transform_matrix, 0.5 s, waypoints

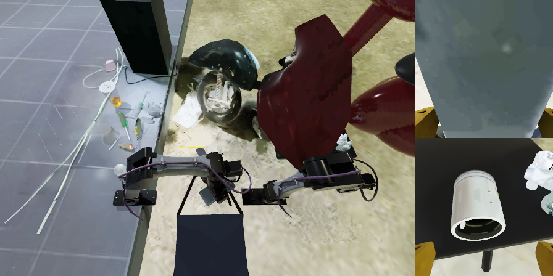R 165 -626 90, 88 -17 -44, -18 -98 3, 78. L 15 -66 91, -23 -2 -97, -83 -51 21, 77. Camera -136 -27 896, 46 -1 -89, -2 -100 1
right matrix: 0.441 -0.179 0.879 0.165 -0.053 -0.983 -0.174 -0.626 0.896 0.030 -0.443 0.090; gripper: 0.078
left matrix: 0.501 -0.834 -0.232 0.015 -0.860 -0.510 -0.025 -0.066 -0.098 0.212 -0.972 0.091; gripper: 0.077

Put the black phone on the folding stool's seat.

right matrix: 0.440 -0.179 0.880 0.165 -0.052 -0.983 -0.174 -0.626 0.896 0.031 -0.442 0.090
left matrix: 0.132 -0.991 -0.038 -0.144 -0.982 -0.135 0.128 -0.009 -0.132 0.020 -0.991 0.156; gripper: 0.036
